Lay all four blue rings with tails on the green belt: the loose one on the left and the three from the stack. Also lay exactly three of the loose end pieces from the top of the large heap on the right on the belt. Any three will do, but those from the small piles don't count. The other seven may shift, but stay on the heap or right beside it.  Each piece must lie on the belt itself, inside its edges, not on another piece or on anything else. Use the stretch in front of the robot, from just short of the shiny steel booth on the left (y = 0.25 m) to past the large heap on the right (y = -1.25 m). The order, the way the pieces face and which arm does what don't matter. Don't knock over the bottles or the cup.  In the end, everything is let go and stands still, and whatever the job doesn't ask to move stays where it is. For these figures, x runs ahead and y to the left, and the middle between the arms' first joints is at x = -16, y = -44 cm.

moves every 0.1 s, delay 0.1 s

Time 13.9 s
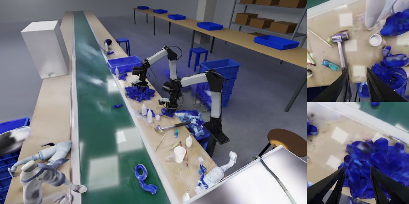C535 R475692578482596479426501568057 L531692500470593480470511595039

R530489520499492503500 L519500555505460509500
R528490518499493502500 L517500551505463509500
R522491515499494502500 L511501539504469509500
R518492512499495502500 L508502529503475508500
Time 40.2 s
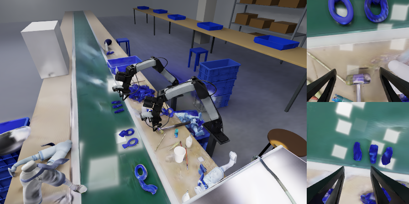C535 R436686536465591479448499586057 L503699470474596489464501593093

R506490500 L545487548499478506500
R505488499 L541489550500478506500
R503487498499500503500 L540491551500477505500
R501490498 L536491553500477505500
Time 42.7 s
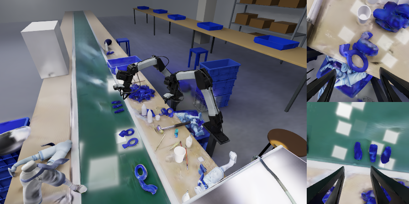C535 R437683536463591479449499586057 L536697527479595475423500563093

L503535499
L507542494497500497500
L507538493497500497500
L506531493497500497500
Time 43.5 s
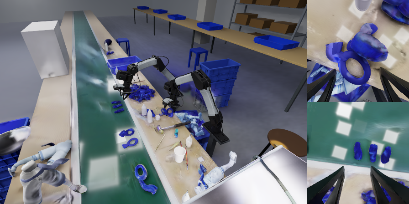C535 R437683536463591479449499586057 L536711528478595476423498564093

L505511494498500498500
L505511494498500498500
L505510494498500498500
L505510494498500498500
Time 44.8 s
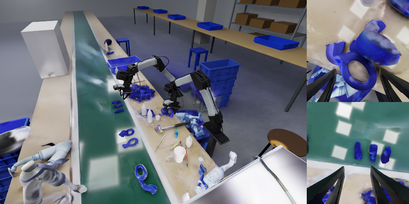C535 R437683536463591479449499586057 L537714527479594474423500564073

L500499500500500500460
L500499500500500499460
L500499500500500500460
hold
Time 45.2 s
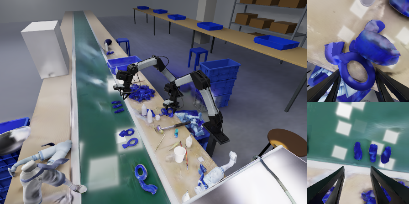C535 R437683536463591479449499586057 L537714527479594475423500564073

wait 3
L503489501
L505478502
L504460503
L499443507503500502490
L483437498507502505490
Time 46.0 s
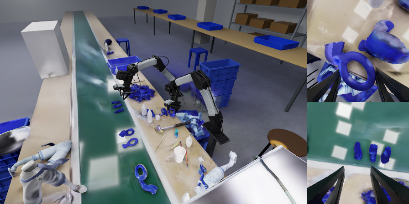C535 R437683536463591479449499586057 L541709524485593468423510563073

L474440485509504507490
L466459463507507505490
L460475446504509503490
L462489436501512501490
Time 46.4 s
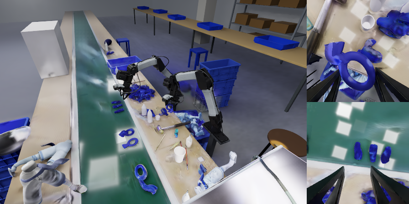C535 R437683536463591479449499586057 L531696515479595475424500565073

L465494435499515499490
L466493437500517499490
L465491438501518500490
L466490438501518500490
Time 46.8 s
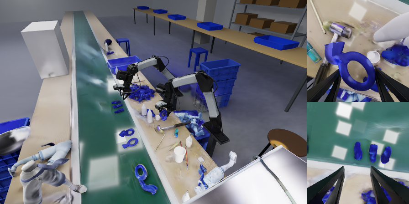C535 R437683536463591479449499586057 L518698493478595477430501571073

L466491439501519500490
L466491440501519501490
L464492441501519501490
L460493441501518501490
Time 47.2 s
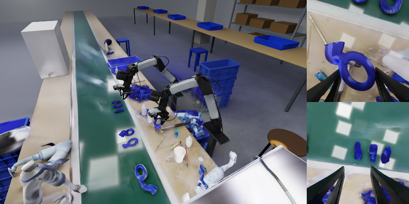C535 R437684536463591479449499586057 L508698471477595480439502579073

L456495442501518502490
L456497442501518502490
L456497441501518502490
L456496441501518502490
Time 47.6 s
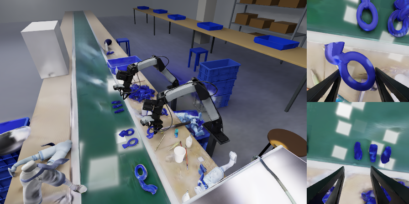C535 R437684536463591479449499586057 L495699450475595483448501586073

L458496440501518502490
L458499442501518503490
L458502443501518503490
L465513456501515503490
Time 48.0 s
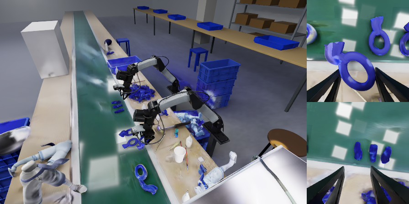C535 R437684536463591479449499586057 L483701429475596487459502591073

L471522468501512504490
L482523484501508503490
L487519492501506503490
L488511494501504504490
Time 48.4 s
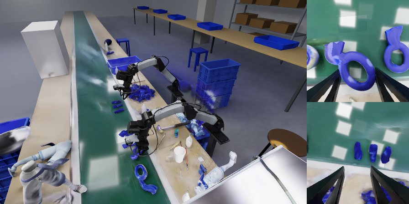C535 R437684536463591479449499586057 L477711422474596489467502594073

L490508494501503504490
L492507495501502504490
L493505495501501503490
L497504496
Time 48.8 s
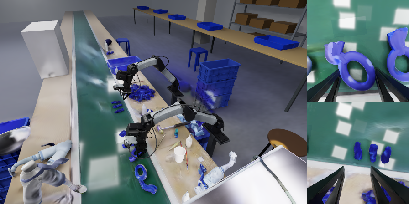C535 R437684536463591479449499586057 L475713421471595489468501595073

L499504496
L498501496
L498498496
L497498496
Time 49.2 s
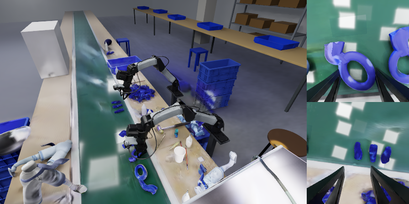C535 R437683536463591479449499586057 L475715421472595489468501595073

L498498496
L497498496
L498498496
L498498497
L499498499
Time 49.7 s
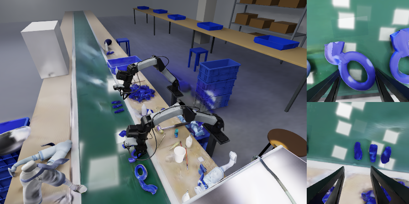C535 R437683536463591479449499586057 L475715420471595490468500595073

L498498501
L499498501
hold
hold
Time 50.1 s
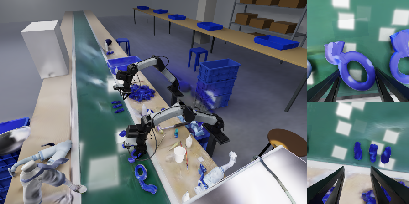C535 R437683536463591479449499586057 L474714420471595490468500595073

hold
L500500501500500500521
L500500501500500500521
L500500501500500500518
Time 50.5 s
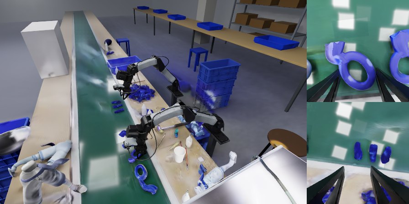C535 R437683536463591479449499586057 L474714420471595490468500595092

hold
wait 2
L501484501
L503468501
L504448502499500503500
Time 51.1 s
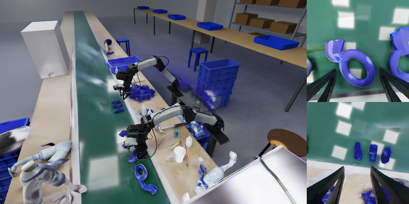C535 R437683536463591479449499586057 L476712421474596491468500595092

L504437502498500505500
L512429505497500508500
L514418506495500515500
L518425507495500515500
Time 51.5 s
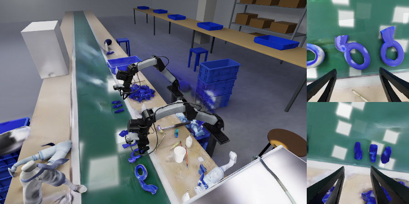C535 R437683536463591479449499586057 L479698422469595490468500595092

L521443508496500512500
L516473505498500505500
L512494504
L507500502
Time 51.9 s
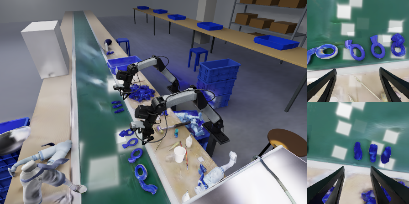C535 R437683536463591479449499586057 L483683423460591487468500595092

L505498502
L505497502
L503494501
L502492501
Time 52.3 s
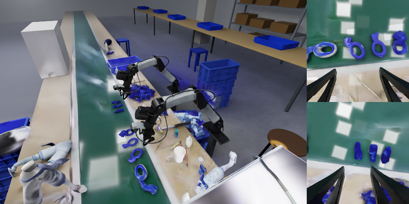C535 R437683536463591479449499586057 L484685423461591488468500595092

L500491501
L500493501
L500498501
L500501501
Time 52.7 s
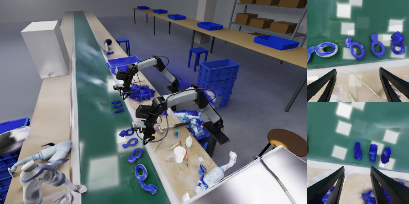C535 R437683536463591479449499586057 L485683423460591487468500595092

L500501501
hold
hold
hold
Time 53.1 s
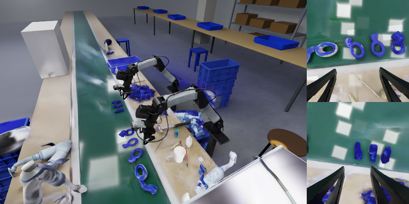C535 R437683536463591479449499586057 L485683423460591487468500595092

hold
hold
hold
hold
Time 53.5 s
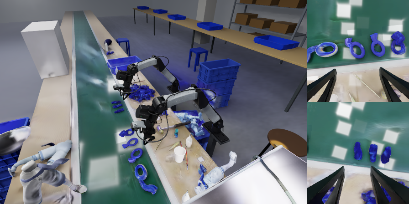C535 R437683536463591479449499586057 L485683423460591487468500595092

hold
hold
hold
hold
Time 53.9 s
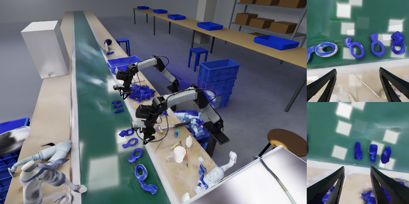C535 R437683536463591479449499586057 L485683423460591487469500595092

done
